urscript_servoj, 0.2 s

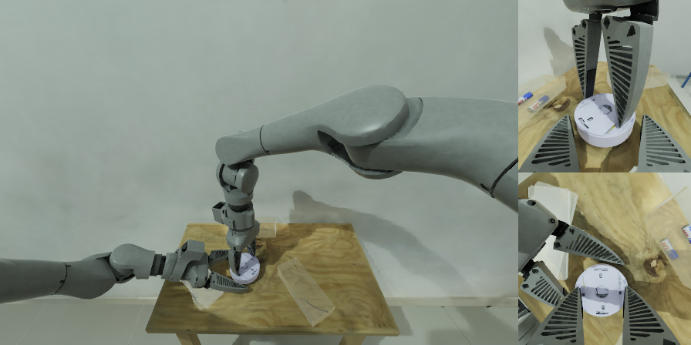R joints 47 12 -124 -54 128 -66 -9, 459 84 58, 0 0 -100, 82 -58 0, 73. L joints -7 62 113 -76 -58 -36 -37, 451 95 24, 20 -88 -42, -98 -22 0, 117. Base. Camera 46 27 658, 84 1 -54, 0 -100 -1
servoj([0.8162, 0.2159, -2.1711, -0.9507, 2.2366, -1.1505, -0.1574]) # right
rq_move(101) # right
servoj([-0.1182, 1.0752, 1.9658, -1.3276, -1.0039, -0.6329, -0.6534]) # left
rq_move(6) # left
set_base([0.000, 0.000, 0.0000])

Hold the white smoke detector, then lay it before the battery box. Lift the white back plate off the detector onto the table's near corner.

servoj([0.8115, 0.2170, -2.1731, -0.9486, 2.2366, -1.1478, -0.1557]) # right
servoj([-0.1169, 1.0758, 1.9658, -1.3262, -1.0041, -0.6340, -0.6521]) # left
rq_move(20) # left
set_base([0.000, 0.000, 0.0002])
